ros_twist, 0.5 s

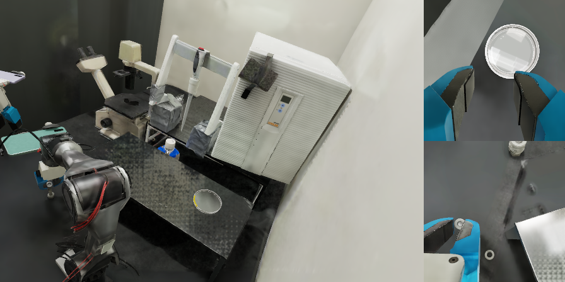R 152 54 72, 21 46 -87, 91 -41 0, 16. L 250 382 97, 27 13 -95, 39 -92 -1, 44. Camera -242 -525 782, 82 19 -54, 38 -88 27

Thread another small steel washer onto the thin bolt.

right_twist: {linear: {x: 0.000, y: 0.000, z: -0.003}, angular: {x: -0.09, y: 0.04, z: -0.01}}
right_gripper: {position: 0.002}
left_twist: {linear: {x: 0.000, y: 0.000, z: 0.000}, angular: {x: 0.00, y: 0.00, z: 0.00}}
left_gripper: {position: 0.044}
